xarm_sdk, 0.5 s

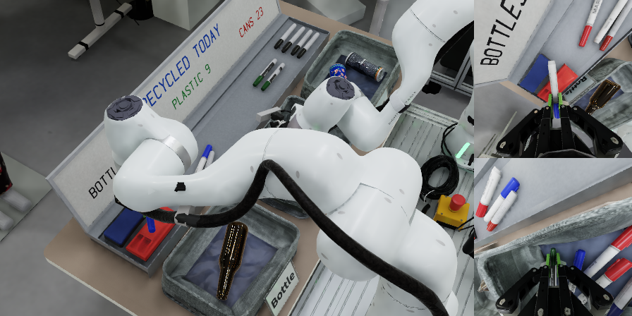R 438 98 27, 35 26 -90, -25 -90 -36, 15. L 596 403 140, 0 1 -100, -71 -70 -1, 14. Camera 98 865 1199, 30 -52 -80, -86 -51 1
right.set_servo_cartesian([437.8, 98.3, 26.6, -158.5, -14.5, -21.0])
right.set_gripper_position(144)
left.set_servo_cartesian([595.7, 403.0, 139.6, -179.7, 0.3, -45.2])
left.set_gripper_position(135)

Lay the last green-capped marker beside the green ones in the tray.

right.set_servo_cartesian([434.8, 77.7, 45.9, -158.8, -14.3, -20.4])
right.set_gripper_position(3)
left.set_servo_cartesian([595.7, 403.0, 139.6, -179.7, 0.3, -45.1])
left.set_gripper_position(0)
